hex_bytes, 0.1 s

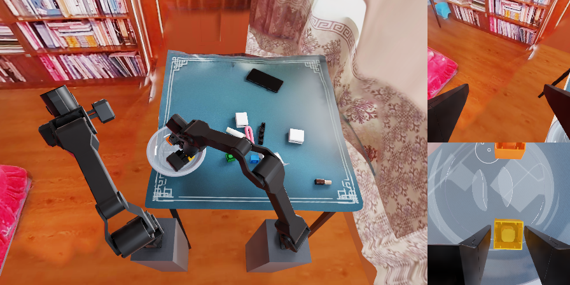R -90 893 454, -19 96 19, 71 0 71, 39. L -398 637 444, -43 65 63, 84 2 55, 86. Camera 920, 1 87 50, 100 -1 0

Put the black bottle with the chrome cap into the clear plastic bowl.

81A804789800800800885800800800800800800000
